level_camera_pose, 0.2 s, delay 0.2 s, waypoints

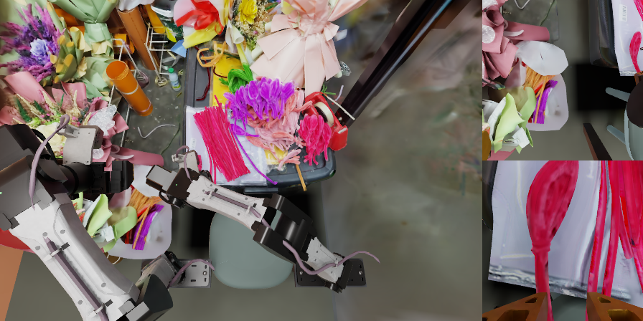R -120 798 229, 8 89 45, 94 -21 26, 22. L -304 557 181, 1 90 44, 100 -1 -1, 94. Camera 869, 1 94 35, 100 -1 0
R470700307508589545594479526022 L424639295501590544600499499094

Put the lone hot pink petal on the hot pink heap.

R467698305504589545594481528023 L424639295500590543600500500094
